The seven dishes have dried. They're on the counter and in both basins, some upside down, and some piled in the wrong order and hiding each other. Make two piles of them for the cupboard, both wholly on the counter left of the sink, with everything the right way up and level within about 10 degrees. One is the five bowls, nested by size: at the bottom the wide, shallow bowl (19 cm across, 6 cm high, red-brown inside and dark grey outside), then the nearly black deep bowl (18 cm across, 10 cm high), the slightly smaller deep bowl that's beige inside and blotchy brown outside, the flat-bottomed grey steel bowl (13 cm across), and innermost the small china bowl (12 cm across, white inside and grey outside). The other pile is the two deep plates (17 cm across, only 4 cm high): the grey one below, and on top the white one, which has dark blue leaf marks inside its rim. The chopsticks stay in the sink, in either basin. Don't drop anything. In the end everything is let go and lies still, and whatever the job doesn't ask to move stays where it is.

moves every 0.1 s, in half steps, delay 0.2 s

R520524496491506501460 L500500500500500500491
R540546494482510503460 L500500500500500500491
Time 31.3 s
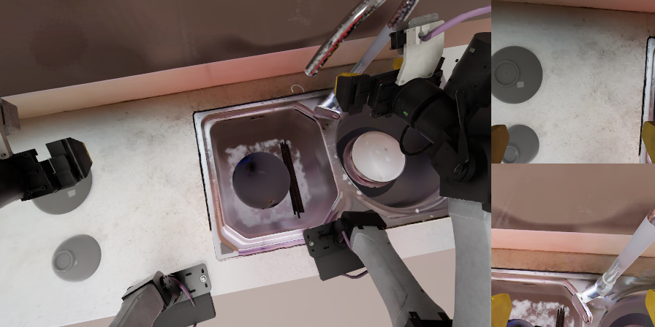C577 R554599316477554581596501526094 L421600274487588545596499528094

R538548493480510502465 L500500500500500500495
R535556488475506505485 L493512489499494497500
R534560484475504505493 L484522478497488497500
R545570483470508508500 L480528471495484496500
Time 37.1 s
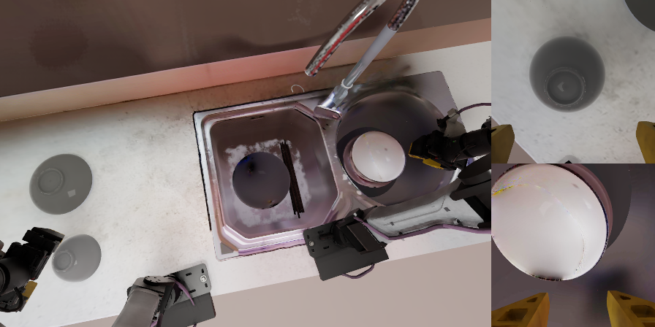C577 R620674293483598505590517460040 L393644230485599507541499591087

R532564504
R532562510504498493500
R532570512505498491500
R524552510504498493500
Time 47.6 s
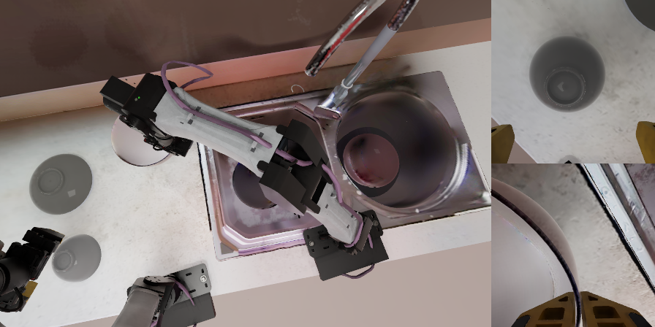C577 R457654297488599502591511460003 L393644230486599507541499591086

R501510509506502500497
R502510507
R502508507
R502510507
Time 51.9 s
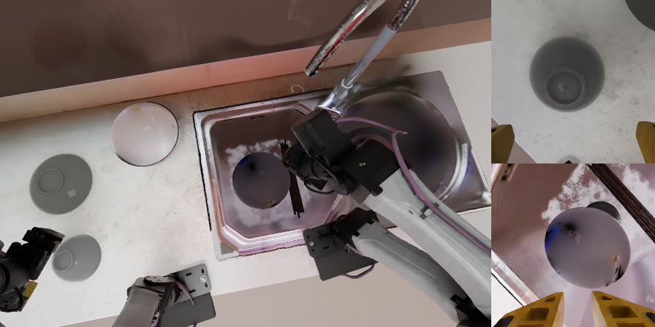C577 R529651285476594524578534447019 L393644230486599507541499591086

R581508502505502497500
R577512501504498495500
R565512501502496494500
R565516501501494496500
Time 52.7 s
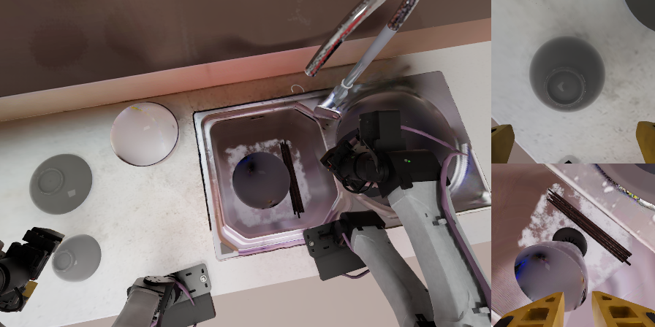C577 R554658285482596524570529435019 L393644230486599507541499591086

R571522514502496494500
R576522517504496493500
R578522520504494493500
R583522522505494491500
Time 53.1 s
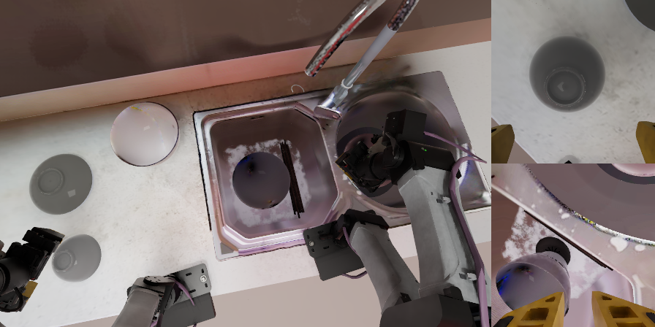C577 R563662284484597518568524430019 L393644230486599507541499591086

R562510523509492492500
R567508527509494490500
R577508528510496488500
R594514527506500487500
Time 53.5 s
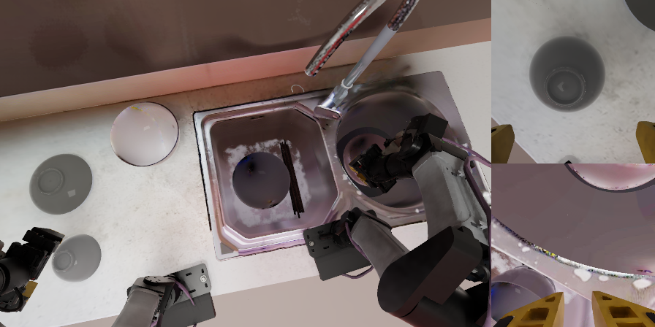C577 R575669283484598512565520427019 L393644230486599507541499591086

R579506529509498486500
R583504530507496483500
R590508526505498483500
R606516523503500484500
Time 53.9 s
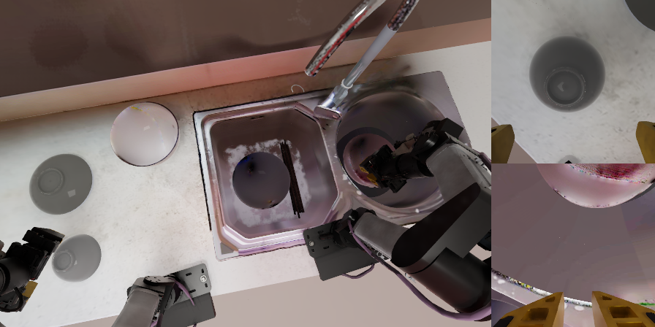C577 R584674284484598510563518424019 L393644230486599507541499591086

R588508521505500485500
R588508519503498482500
R593510518503498482500
R600518516501500484500
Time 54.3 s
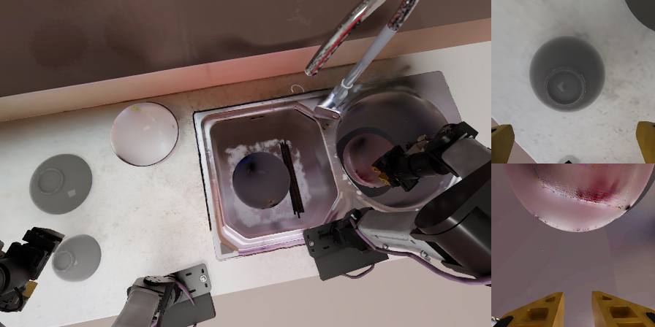C577 R594679284485599507561515422019 L393644230486599507541499591086

R588512513501502484500
R577508514503500484500
R572504512502500486500
R570504511502500488500
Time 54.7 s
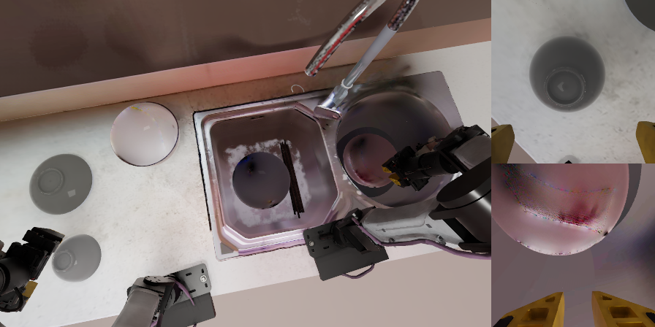C577 R604683284487599505559512420019 L393644230486599507541499591086

R564502509502500488500
R556498509502498488500
R550496509502498488500
R545496510502498488500
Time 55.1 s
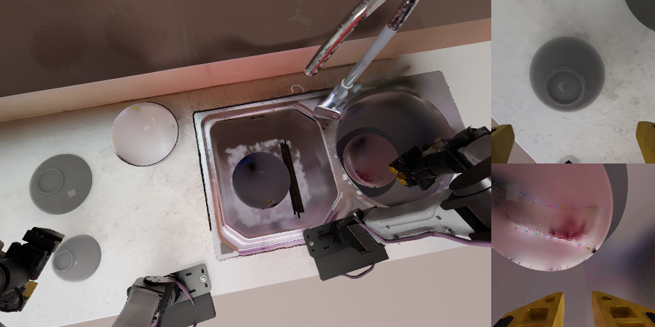C577 R610686285489599505558510419019 L393644230486599507541499591086

R545496510501500490500
R546496508503500490500
R546496508503500490500
R539494508503500490500
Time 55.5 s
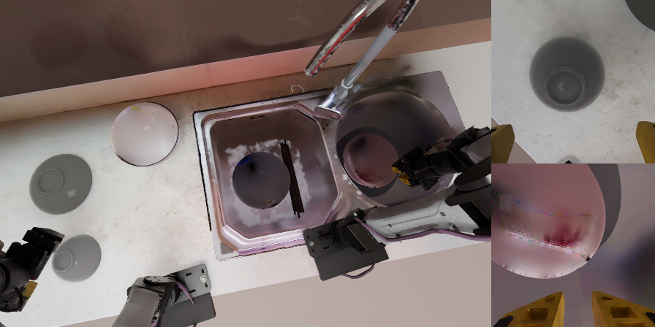C577 R614687285490599504558509419019 L393644230486599507541499591086

R533490508503498490500
R529488509503498490500
R529488509503498490500
R529488509503498490500
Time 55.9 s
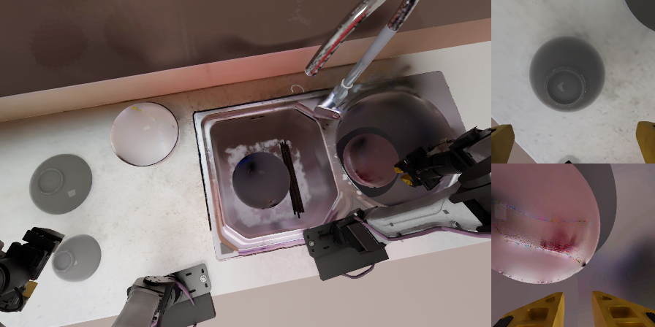C577 R615688285490599503558508419019 L393644230486599507541499591086

R529488509503498490500
R525490508502498492500
R515492505
R506496502
hold
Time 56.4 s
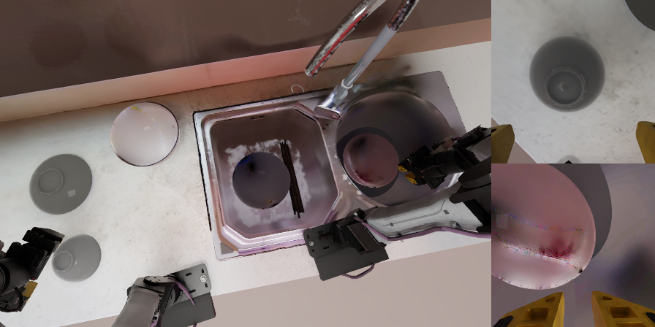C577 R618687286493600504559507419019 L393644230486599507541499591086

hold
hold
R504528493502502501521
R509556486506506502521
R505558485503506503510
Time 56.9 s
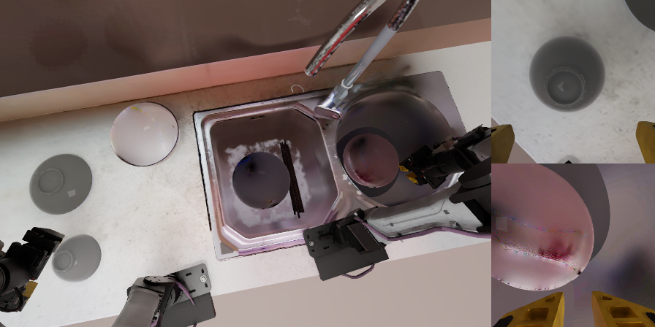C577 R619687286494600504559507420024 L393644230486599507541499591086

R495574484503504505500
R492576493505502504500
R493580496507500504500
R490560497505500504500
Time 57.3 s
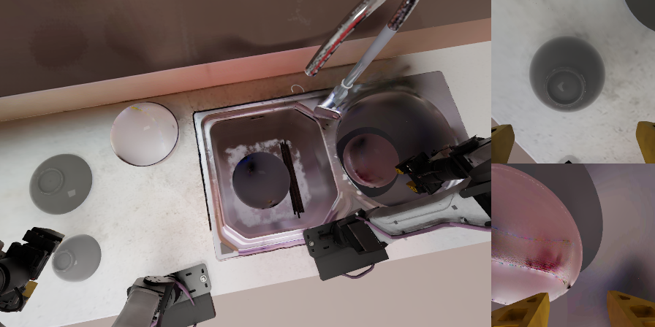C577 R621694283494600504556507417040 L393644230486599507541499591086

R493548502506500502500
R494542506506500500500
R490546505
R483544501
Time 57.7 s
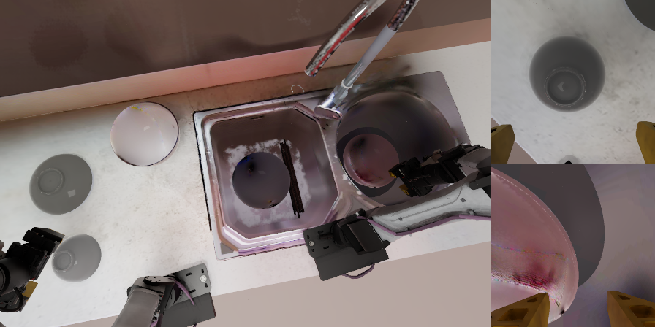C577 R622704282494600505556508417040 L393644230486599507541499591086

R483534501
R483528501
R483526501
R480528498502500507500
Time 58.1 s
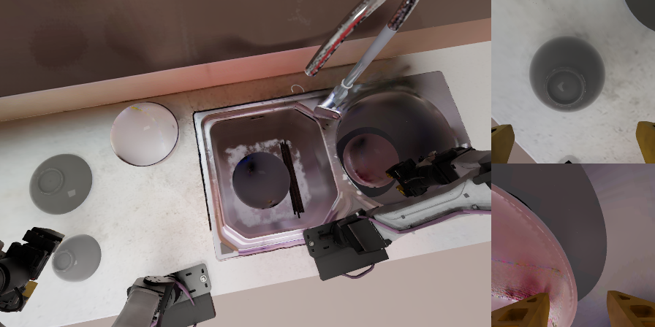C577 R622710283495600506556508417040 L393644230486599507541499591086

R480528498502500507500
R479528500502500507500
R481522500
R483516501
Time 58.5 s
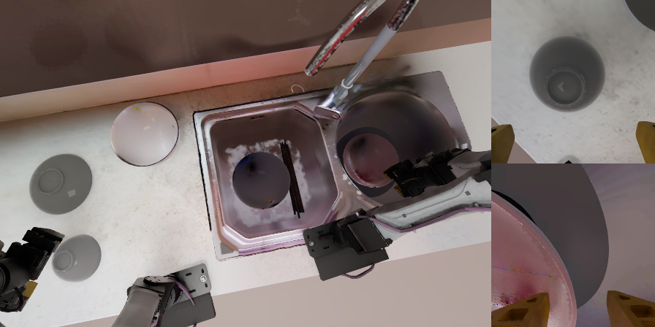C577 R622712283495600506556508417040 L393644230486599507541499591086

R483510501
R483508501
R481508500
R481508500502500507500
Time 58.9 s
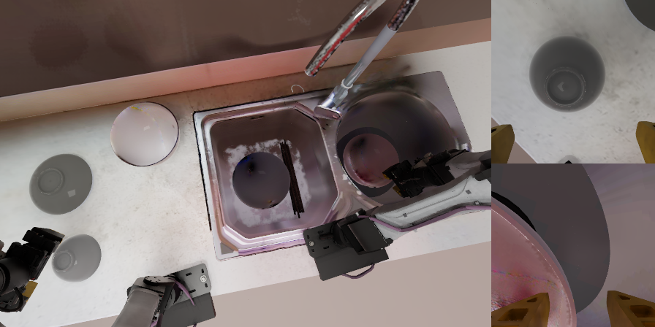C577 R622714283495600507556508417040 L393644230486599507541499591086

R482508498
R484506497
R488504498
R494502498
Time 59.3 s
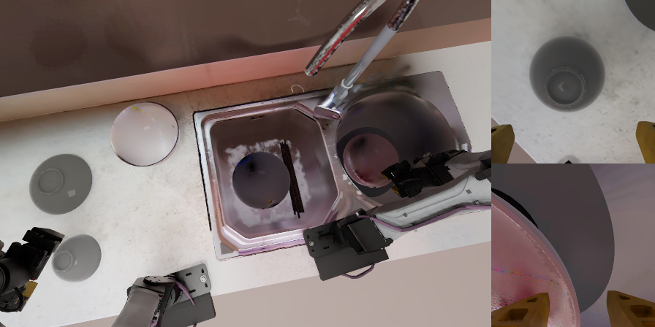C577 R621715283494600508556510418040 L393644230486599507541499591086

hold
hold
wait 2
R500500500498500499460
R500500500498500499460
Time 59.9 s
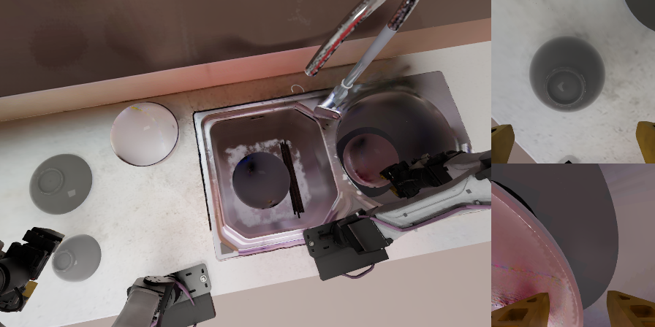C577 R620715283492599508556511418040 L393644230486599507541499591086

R500500500498500499484
R504502495497502497495
R504502495495500496495
R504502495495500496495
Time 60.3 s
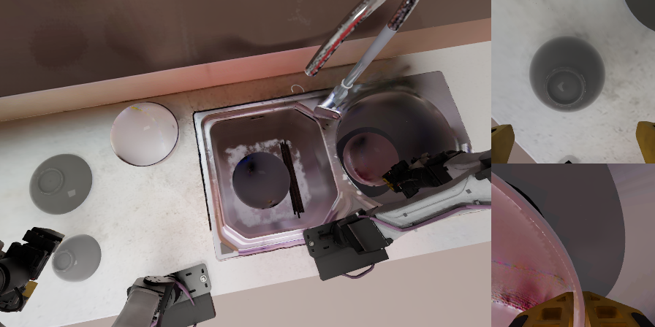C577 R619715284491599510556513418006 L393644230486599507541499591086

R504502495
R504502493
R504468493
R504434493
R500392494500498500495
R500362492505494504496
R489348488511488512500
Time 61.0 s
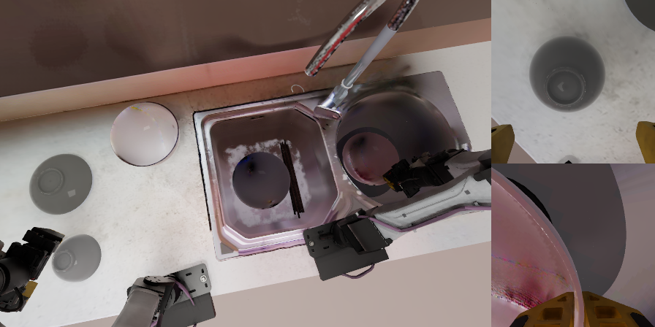C577 R619711284492599509556512418004 L393644230486599507541499591086

R473338494521480519500
R460334494526478523500
R451332497530476524497
R434334496532476527497
